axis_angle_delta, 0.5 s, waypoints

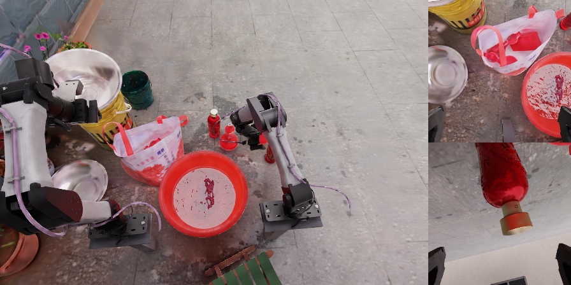R 403 -317 268, 4 -69 -72, 97 -16 20, 90. L 279 354 699, 46 -1 -89, 0 -100 1, 90. Camera -195 -25 1248, 53 -3 -85, -9 -100 -2

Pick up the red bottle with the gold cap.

right position: 1.7 -2.2 -7.8; rotation: -0.58 0.55 0.60 23.2
